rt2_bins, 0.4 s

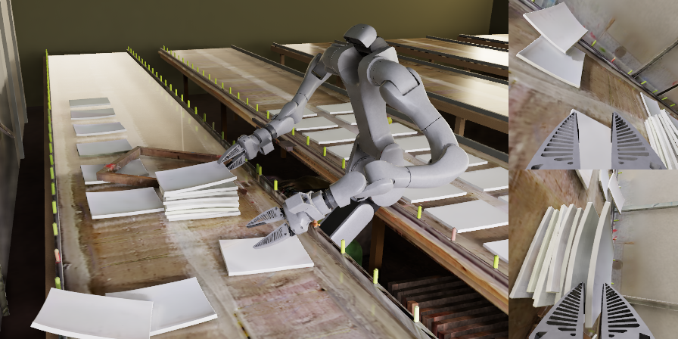R 430 -271 146, 89 29 -36, 34 11 93, 31. L 505 314 131, 78 -36 -51, 3 -79 61, 61. Camera 998 1694 875, -32 -88 -34, -94 34 0

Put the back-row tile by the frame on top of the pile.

0 104 122 138 128 129 128 188 128 128 128 128 128 128 127
